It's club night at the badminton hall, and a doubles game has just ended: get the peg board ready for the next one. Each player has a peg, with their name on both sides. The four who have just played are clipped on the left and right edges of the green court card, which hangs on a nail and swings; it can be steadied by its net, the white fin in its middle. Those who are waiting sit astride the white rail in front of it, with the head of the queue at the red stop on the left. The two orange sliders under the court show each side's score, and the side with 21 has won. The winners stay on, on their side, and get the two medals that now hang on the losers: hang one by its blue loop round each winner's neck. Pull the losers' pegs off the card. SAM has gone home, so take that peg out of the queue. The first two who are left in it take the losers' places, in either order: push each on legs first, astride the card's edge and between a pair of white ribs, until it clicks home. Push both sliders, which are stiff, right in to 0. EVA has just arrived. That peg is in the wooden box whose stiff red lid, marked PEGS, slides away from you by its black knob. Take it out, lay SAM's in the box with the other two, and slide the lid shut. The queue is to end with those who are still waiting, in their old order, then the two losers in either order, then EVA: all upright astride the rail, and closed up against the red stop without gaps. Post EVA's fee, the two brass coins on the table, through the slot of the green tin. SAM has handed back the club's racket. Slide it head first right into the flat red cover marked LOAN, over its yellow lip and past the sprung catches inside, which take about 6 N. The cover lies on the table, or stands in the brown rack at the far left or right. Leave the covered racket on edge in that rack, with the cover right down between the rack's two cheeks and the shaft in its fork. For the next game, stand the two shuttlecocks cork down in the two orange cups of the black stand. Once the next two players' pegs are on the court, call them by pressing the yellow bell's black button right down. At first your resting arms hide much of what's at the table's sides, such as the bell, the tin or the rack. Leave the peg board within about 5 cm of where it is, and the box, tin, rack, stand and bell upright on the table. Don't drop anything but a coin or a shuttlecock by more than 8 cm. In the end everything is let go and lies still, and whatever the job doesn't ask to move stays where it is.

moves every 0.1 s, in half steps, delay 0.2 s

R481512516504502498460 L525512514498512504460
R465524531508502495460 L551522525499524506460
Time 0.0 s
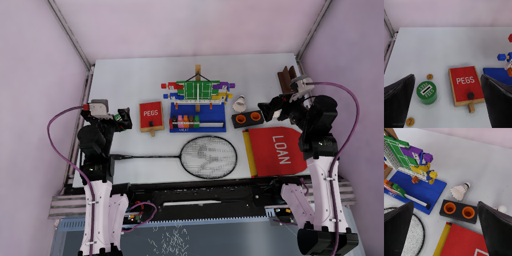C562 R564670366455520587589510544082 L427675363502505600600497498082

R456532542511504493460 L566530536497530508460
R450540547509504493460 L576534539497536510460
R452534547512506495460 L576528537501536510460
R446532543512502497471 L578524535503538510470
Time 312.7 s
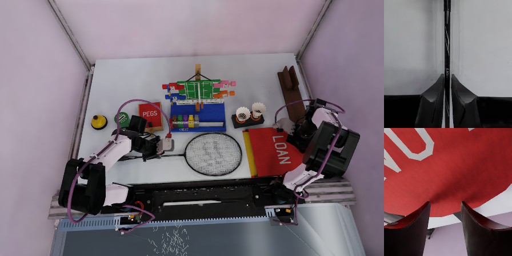C562 R615740348497600499547502588040 L464739339560580505506502400007

R489530495497498508500 L533506505497496494494
R489530495497498508500 L516516503496494496494
R489530495497498508500 L512520495494494499494
R489530495497498508500 L512512495494496499494
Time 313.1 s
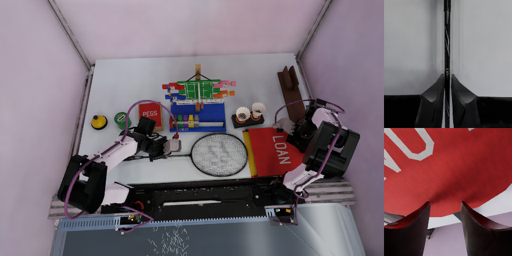C562 R615740348497600499547502588040 L468741339560580505506502400007

R489530495497498508500 L512504497496496498494
R489530495497498508500 L526494504498494496494
R489530495497498508500 L541494506497492494494
R489530495497498508500 L539494504495494494494
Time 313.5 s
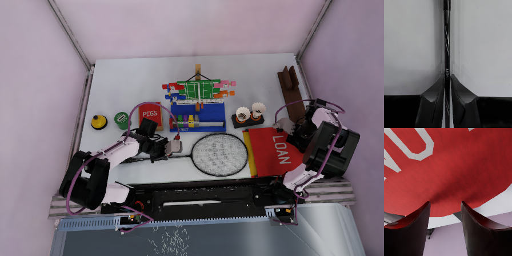C562 R615740348497600499547502588040 L469743339559581506507502400007

R489530495497498508500 L540494502495494494494
R489530495497498508500 L538494500493496495494
R489530495497498508500 L540494498494496497494
R489530495497498508500 L532494497492496497494
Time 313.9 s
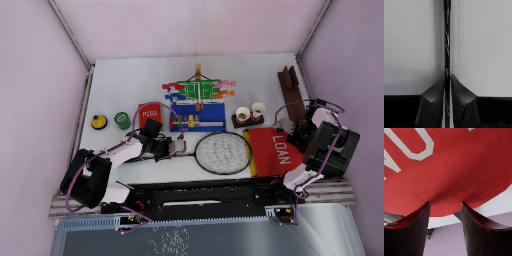C562 R615740348497600499547502588040 L474743341560580507507504400007

R489530495497498508500 L526496496492498497494
R489530495497498508500 L524496494492498497494
R489530495497498508500 L528496493492500497494
R489530495497498508500 L529496491492500499494
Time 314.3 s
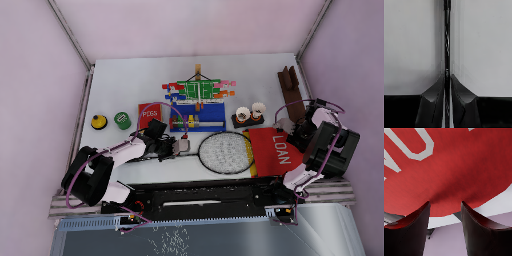C562 R615740348497600499547502588040 L477743341560580508508504400007

R489530495497498508500 L529496491492500499494
R489530495497498508500 L521496490492500499494
R489530495497498508500 L515496491492498499494
R489530495497498508500 L509496491490498499494
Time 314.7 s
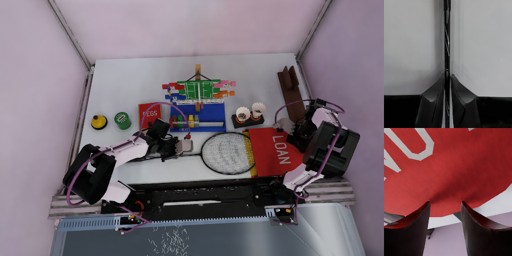C562 R615740348497600499547502588040 L480743341560580507506504400007

R489530495497498508500 L509496491490498499494
R489530495497498508500 L509496491490498499494
R489530495497498508500 L509496491492500499494
R489530495497498508500 L507496491492500499494
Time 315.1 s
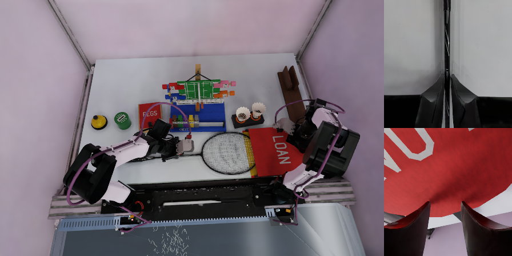C562 R615740348497600499547502588040 L480743341560580507507504400007

R489530495497498508500 L507496491492500499494
R489530495497498508500 L505496491492500499494
R489530495497498508500 L505496491492500499494
R489530495497498508500 L505496491492500499494
R489530495497498508500 L505496491494500499494
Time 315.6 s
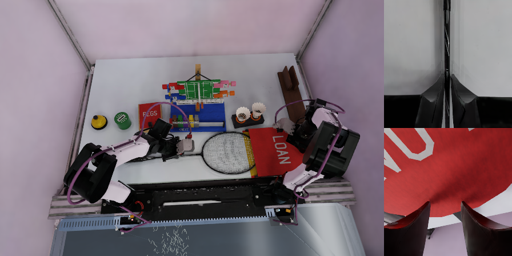C562 R615740348497600499547502588040 L481743341560580506507503400007

R489530495497498508500 L503496492494500497494
R489530495497498508500 L503496492
R489530495497498508500 L503496494
R489530495497498508500 L501498494
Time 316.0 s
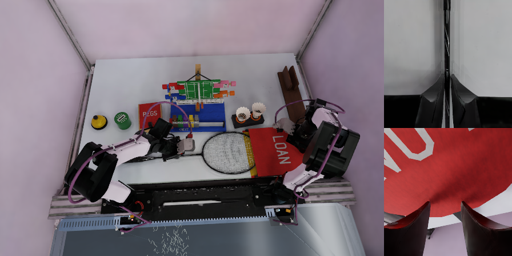C562 R615740348497600499547502588040 L481743341560580505507501400007

R489530495497498508500 L501498494
R489530495497498508500 L502496496
R489530495497498508500 L502498498
R489530495497498508500
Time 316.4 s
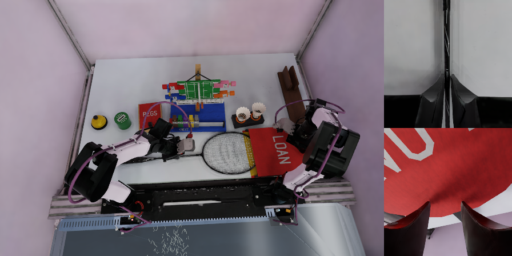C562 R615740348497600499547502588040 L481743340560580505507500400007

R489530495497498508500 L502498498
R489530495497498508500 L504498498
R489530495497498508500 L504498500
R489530495497498508500
R489530495497498508500 L501498506
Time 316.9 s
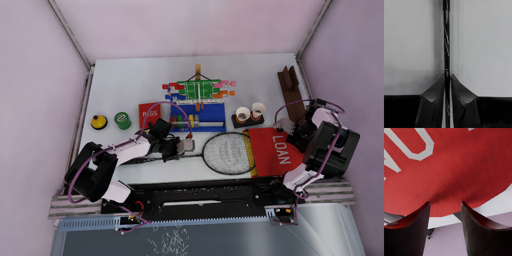C562 R615740348497600499547502588040 L481743339560580503507498400007

R489530495497498508500 L501498506
R489530495497498508500 L503498506
R489530495497498508500 L525496510506498499494
R489530495497498508500 L546494516506496497494
R489530495497498508500 L564492518506494495494
R489530495497498508500 L575490525508494497494
R489530495497498508500 L575490529510492497494
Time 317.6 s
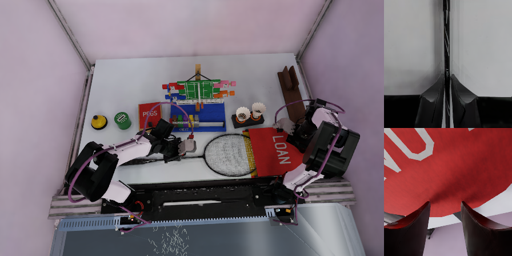C562 R615740348497600499547502588040 L487743337562579500505496400007

R489530495497498508500 L573488533512492497494
R489530495497498508500 L576486535514492497494
R489530495497498508500 L578484535514494495494
R489530495497498508500 L582482535516494495494
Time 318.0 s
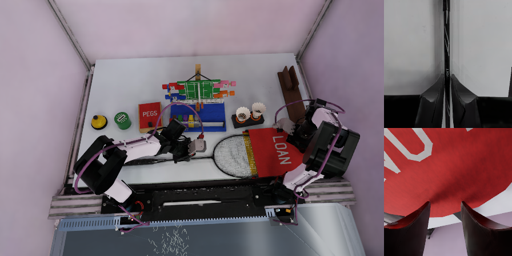C562 R616740348498600499547502588040 L496743338562579499506495400007

R489530495497498508500 L584480534515496493494
R489530495497498508500 L586478534517496490494
R489530495497498508500 L590476536517496490494
R487530495497500508500 L590474536517496488494
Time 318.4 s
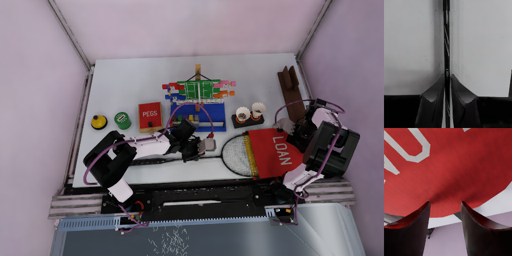C562 R616740348498600499547502588040 L504743338562579499505495400007

R487530495497498508500 L592472538517496488494
R487530495497498508500 L590472536517496488494
R487530495497498508500 L588472534517496490494
R487530495497498508500 L589472532517496490494
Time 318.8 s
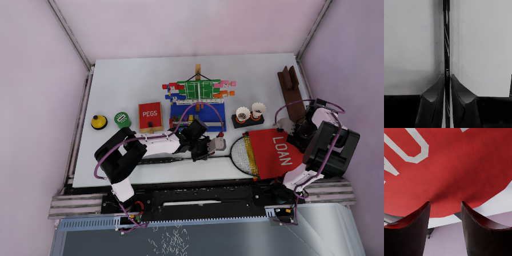C562 R616740348498600499547502588040 L514743339562578499505495400007

R487530493497500510500 L591472532517496490494
R485530493497500510500 L591472532517496488494
R485530493497498510500 L589472532517496488494
R483530492497498510500 L575472531517494488494
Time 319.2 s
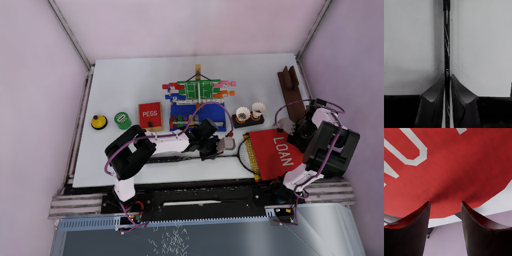C562 R616740348499600499547501588040 L522743339561579499504495400007

R481528490495498513500 L573472531517494486494
R479528490495498513500 L571472532517496486494
R477528490495498513500 L575472531517496486494
R477528488493498513500 L575472531519496484494
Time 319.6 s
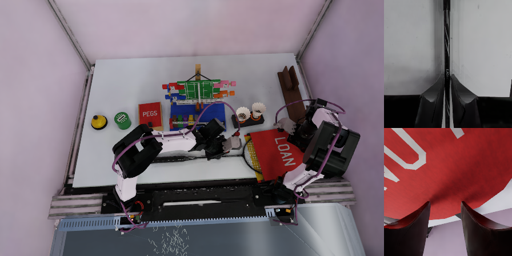C562 R617740349500600500547500588040 L527743340560580498505494400007

R475528488493498515500 L571472530519496484494
R475528488493498515500 L569470530518496482494
R475528488493498515500 L569470532518496482494
R475528488493498515500 L571470532518498482494
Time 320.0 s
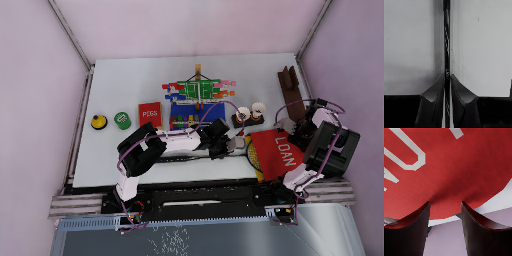C562 R618740349501600500547499588040 L531743340559581498505494400007

R473528488493498515500 L567470530518498482494
R473528486493498515500 L561470531518498482494
R473528486493498515500 L555472529518498482494
R473528486493498515500 L553470527518498482494
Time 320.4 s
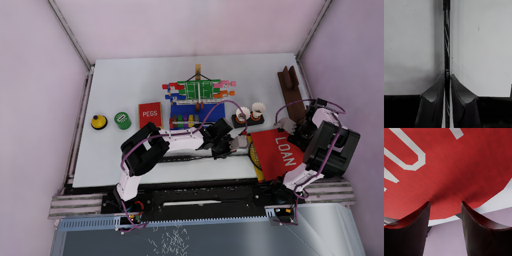C562 R618740349501600500547499588040 L533743340559581498505494400007

R473528486493498515500 L553470527518498482494
R473528486493498515500 L553472527518498482494
R473528486493498515500 L549472528518498482494
R473528486493498515500 L543472526518498482494
